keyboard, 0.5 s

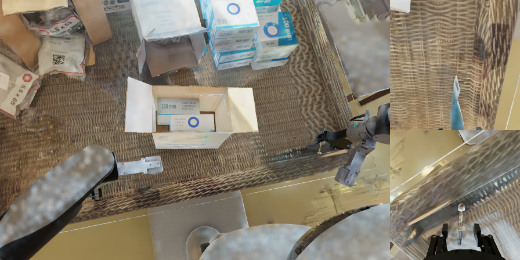R 523 807 174, -1 100 1, -94 -1 35, 43. L -184 791 41, -20 98 -5, 24 0 -97, 54. Camera 855, 11 96 25, 99 -12 0

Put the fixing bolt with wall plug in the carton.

R> a2 f19 s2 e1 x1 L> x1
